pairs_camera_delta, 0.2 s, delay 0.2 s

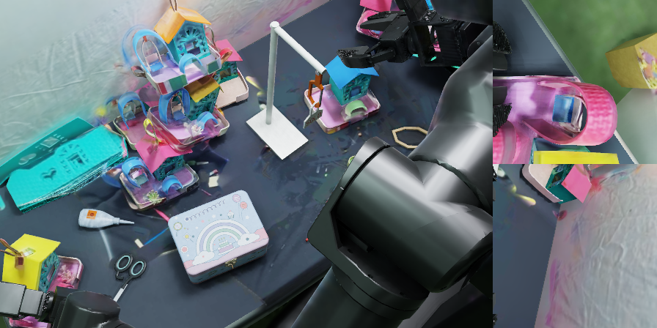R 213 -268 1161, -66 -18 73, 61 -69 38, 82. L -366 314 1037, -45 38 80, 9 -88 47, 17. Camera 1084, 0 -46 -89

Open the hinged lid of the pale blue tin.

L: position x=+12 y=-14 z=-43 rotation rx=+0.4 ry=+0.3 rz=+0.1 grip=+1
